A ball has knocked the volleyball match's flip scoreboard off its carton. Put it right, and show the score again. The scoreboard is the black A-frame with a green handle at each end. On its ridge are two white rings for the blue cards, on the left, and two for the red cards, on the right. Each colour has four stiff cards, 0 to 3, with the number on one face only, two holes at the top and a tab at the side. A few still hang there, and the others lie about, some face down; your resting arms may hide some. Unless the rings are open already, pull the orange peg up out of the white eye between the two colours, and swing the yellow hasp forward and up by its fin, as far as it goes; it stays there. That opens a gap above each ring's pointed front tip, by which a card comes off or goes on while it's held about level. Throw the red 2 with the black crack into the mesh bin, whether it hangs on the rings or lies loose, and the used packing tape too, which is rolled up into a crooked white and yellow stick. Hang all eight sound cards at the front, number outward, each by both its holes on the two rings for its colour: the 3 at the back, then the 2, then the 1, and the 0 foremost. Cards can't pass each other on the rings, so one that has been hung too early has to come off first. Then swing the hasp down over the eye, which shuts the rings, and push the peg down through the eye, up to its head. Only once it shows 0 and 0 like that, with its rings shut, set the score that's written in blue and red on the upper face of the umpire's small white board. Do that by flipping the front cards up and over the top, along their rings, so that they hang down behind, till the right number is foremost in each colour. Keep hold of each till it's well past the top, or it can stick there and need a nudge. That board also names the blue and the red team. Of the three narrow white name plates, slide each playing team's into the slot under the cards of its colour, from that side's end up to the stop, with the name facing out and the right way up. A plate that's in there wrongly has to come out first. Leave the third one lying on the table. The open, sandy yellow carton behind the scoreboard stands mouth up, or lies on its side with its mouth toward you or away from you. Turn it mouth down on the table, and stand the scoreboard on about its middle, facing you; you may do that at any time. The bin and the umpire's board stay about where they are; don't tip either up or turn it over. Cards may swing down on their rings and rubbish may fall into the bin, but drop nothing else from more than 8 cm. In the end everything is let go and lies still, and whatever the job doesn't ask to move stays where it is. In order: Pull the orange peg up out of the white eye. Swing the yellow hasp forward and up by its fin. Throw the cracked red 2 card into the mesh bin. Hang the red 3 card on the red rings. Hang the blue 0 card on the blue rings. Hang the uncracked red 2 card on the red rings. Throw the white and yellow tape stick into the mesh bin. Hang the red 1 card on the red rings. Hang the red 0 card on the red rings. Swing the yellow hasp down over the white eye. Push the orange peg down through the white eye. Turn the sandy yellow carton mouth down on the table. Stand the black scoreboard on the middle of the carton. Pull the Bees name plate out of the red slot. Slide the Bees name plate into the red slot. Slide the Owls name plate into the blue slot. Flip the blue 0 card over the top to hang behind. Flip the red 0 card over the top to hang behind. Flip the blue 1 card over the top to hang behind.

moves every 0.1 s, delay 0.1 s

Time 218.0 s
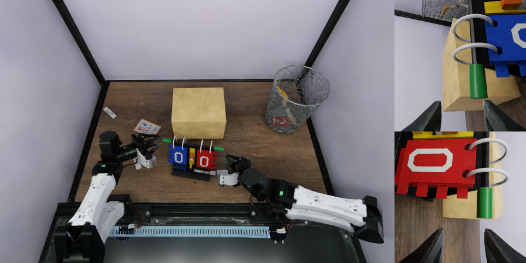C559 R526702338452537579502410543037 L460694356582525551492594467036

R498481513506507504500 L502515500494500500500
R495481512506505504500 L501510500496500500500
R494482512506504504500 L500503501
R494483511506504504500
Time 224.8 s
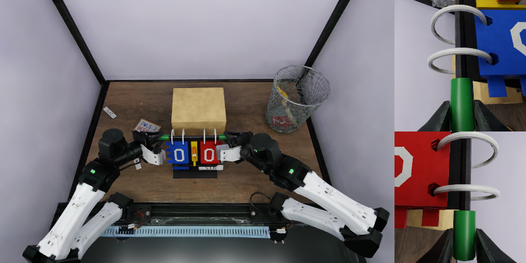C559 R522667348444536574498410543020 L468668348572533562499589455020

R498441503505498502490 L500436500508499500490
R498448502505498502490 L500442500508499500490
R497462502506498502490 L500457499508500500490
R497473501506499502490 L499469499508500500490
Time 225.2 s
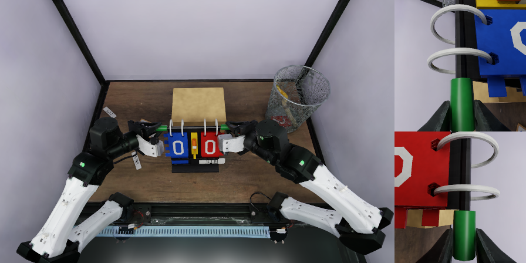C559 R523655348443537574498410543020 L468656349571533562499589454020

R497481501506499502490 L499477500509500499490
R497482501506499501490 L499478500509500499490
R497481502507499502490 L499477500509500499490
R497481502507499502490 L500478501509501499490
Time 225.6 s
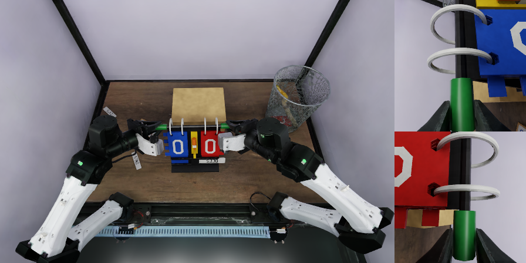C559 R523654348443537573498410544020 L468655348571534562499588453020

R497481502507499502490 L500478501509501499490
R498483502506499502490 L500479501509501499490
R498486502505500501490 L500484501508501499490
R499490501504500501490 L501489501506501499490
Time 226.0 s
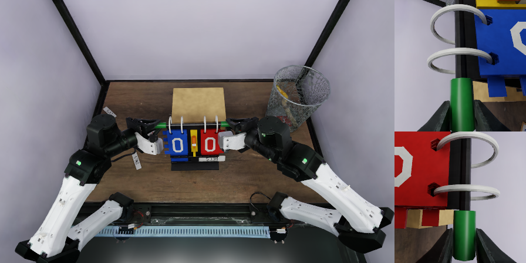C559 R522651349443534575498409541020 L468652349570532564499590457020

R499494500 L501492501504501500490
R499497500 L501495500
R499498500 L501496499
L501498499
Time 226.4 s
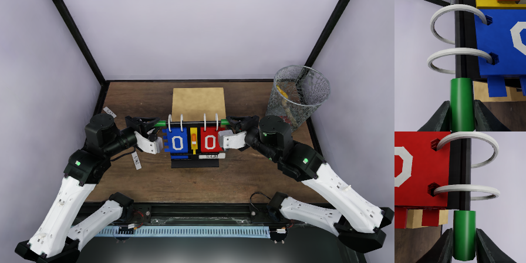C559 R522650349443532575498408538020 L468650349570530565499591459020

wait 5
R499500511 L501498511
R499499522 L501497522
R499498535 L502496534
R499497544 L504495543
R499496540 L504494538502502498490
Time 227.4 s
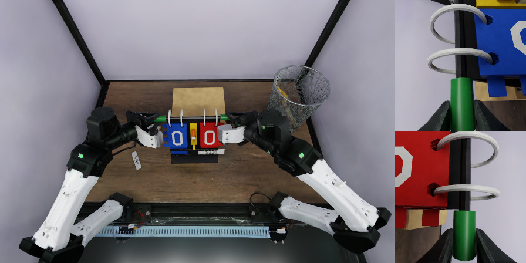C559 R523650357444534576499408540020 L468651358570532564498591458020

R499495540501497501490 L504494537503502498490
R499493539502496502490 L504491536503502498490
R499492541502496502490 L505490538503502498490
R500492543502497502490 L506490540504503498490
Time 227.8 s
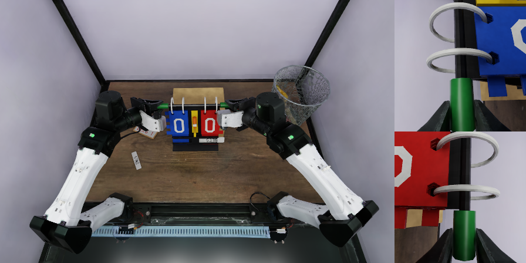C559 R523651369445535576499409541020 L469652370569533564498590457020

R500492544502497502490 L505491540504502497490
R500492542502496502490 L505491539503502497490
R501492543502497503490 L505490540504502498490
R501492543502497503490 L506490541504502498490
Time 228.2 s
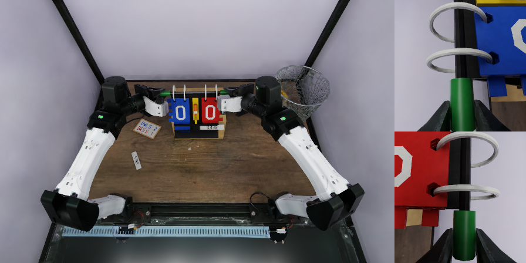C559 R524652384445535576498409541020 L470652384569533565498590457020

R501491542503497503490 L505490539504502498490
R501494540502497503490 L505492537503502498490
R502496535502497503490 L506494531503502497490
R502496528502497503490 L506495525503502497490
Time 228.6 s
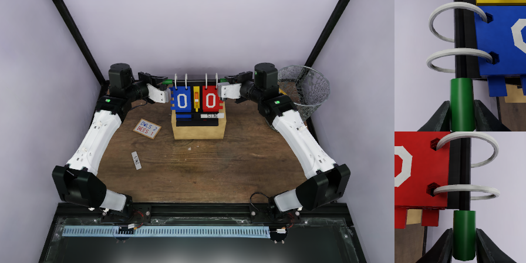C559 R525652399445535576498409541020 L471653400569532565498590457020

R501496522502497503490 L506494519503502497490
R501494514501497503490 L505492511502503497490
R500493511502497503490 L505491508502503497490
R500494509502497503490 L504492506503503497490
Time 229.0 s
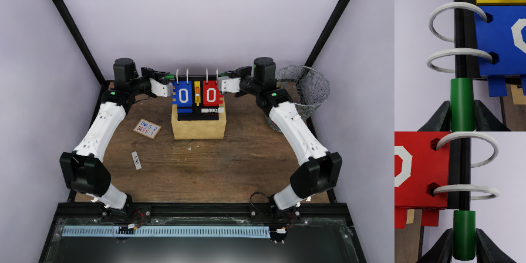C559 R526654406445535576498409541020 L472655407569532565498590457020

R500495508502497503490 L504494505502503497490
R500496507501497503490 L504495504502502497490
R500496507501497503490 L505495504502503497490
R500495506501497503490 L505493503502502497490
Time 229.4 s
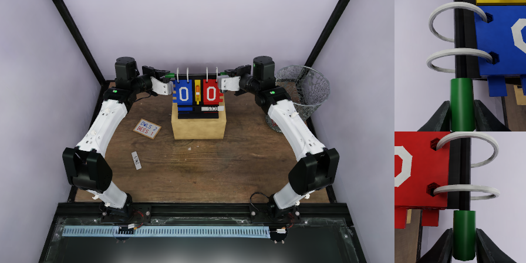C559 R526656409445535576498409540020 L472657410569532565498591458020

R501494507501497503490 L505493504502503497490
R500493505501497503490 L504492502502503497490
R500492502501497503490 L504490499502503497490
R500491499501497503490 L504490496502503497490
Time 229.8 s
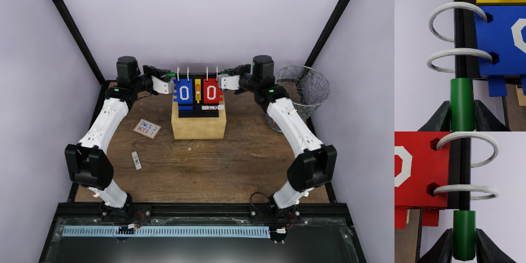C559 R526657411445535576498409540020 L472658412569532565498591458020

R500491498501497503490 L504489495502503497490
R500490498501497503490 L504489495502503497490
R500491498501497503490 L504489495502503497490
R500491498501497503490 L504489495502503497490
R499493498501498503490 L504491495501502498490
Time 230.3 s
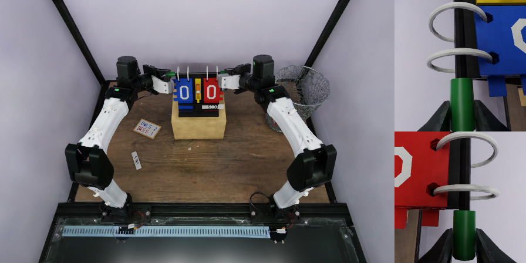C559 R527656411444534576498408540020 L472657412569531565498591459020

R499495498 L503493494
R499496498 L502494495
R498497498 L502495495
R498497498 L502495495
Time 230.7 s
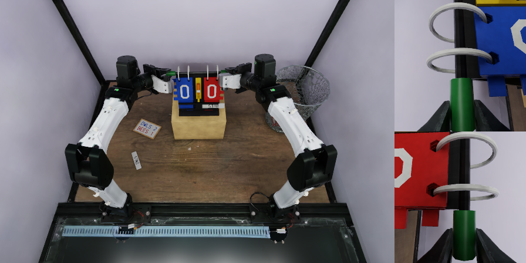C559 R527655411443533575499408539020 L472657412570530565498592460020

R498498498 L502496495
R498498498 L501496495
R498502496 L501500493
R497506494500499501490 L500504490
R497511493 L500509487499499499490
R498516492499498500490 L500515486
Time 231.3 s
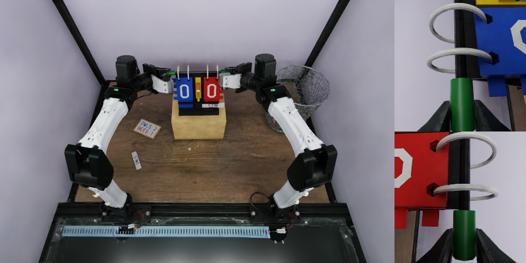C559 R526655410442531575499407538020 L472655411570529566498592461020

R500516493 L501517489
R501516497 L502517495
R501515498 L503516498
R502513498 L503514499
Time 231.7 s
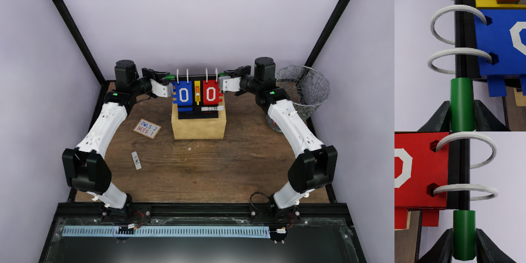C559 R526658409440532573499408539020 L471658408570530565499591460020

R502513498 L503514498
R502514497 L503514498
R502512497 L503513498
R502513497 L503513497
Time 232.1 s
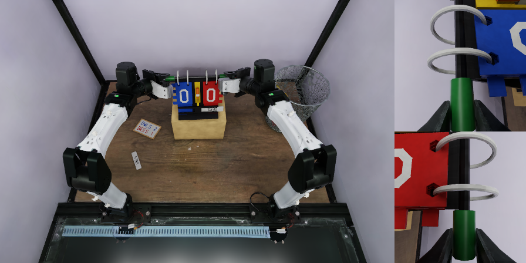C559 R526660410440532574499408539020 L471661409570530565499592460020

R503512497 L503513497
R502511496 L503512497
R503509496 L503511498
R502509496 L503510498
